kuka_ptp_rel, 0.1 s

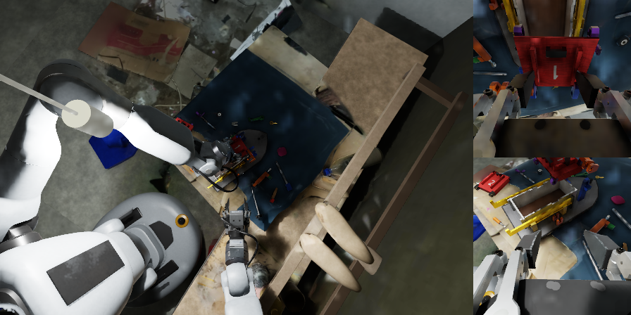R joints 40 41 -120 113 80 11 9, 442 -73 134, 45 63 -63, 81 -58 1, 59. L joints -47 -76 110 -93 18 -8 41, 562 94 128, 39 6 -92, 4 100 8, 55. Camera 463 -40 1087, 8 11 -99, 81 -59 0

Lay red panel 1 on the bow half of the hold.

R: GRIP(59.3)
L: PTP_REL {A1 0.63, A2 -0.22, A3 -0.35, A4 0.31, A5 -0.12, A6 0.63, A7 0.70}
L: GRIP(13.9)
